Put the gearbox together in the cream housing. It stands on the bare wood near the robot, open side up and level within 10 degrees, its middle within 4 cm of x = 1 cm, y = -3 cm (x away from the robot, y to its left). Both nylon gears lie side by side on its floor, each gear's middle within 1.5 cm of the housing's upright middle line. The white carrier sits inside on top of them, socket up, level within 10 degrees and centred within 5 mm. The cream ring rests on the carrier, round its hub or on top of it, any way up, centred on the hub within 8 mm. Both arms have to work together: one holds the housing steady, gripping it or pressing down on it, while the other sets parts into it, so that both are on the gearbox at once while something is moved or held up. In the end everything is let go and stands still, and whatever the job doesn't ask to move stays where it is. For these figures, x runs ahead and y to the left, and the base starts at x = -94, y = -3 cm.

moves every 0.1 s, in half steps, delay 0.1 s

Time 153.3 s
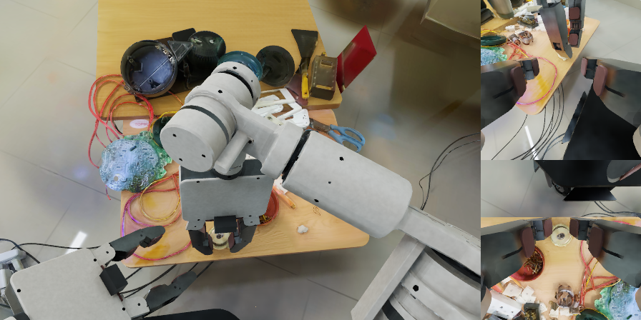C563 R511691289503597477400501492040e570586263 L486681280563562547559500420102e365613163 E500547

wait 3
R500502500
R500504500
hold
Re509490511
R500500500500500500520e510490513
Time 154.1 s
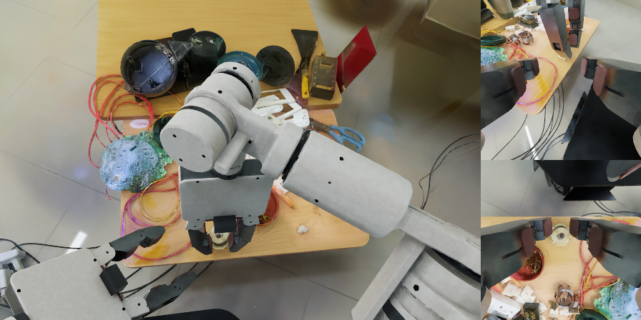C563 R511691289503597476400501492040e571585264 L486681280563562547559500420102e365613163 E500547

R504500502500500500520
R500500500500500500506
hold
R498498498
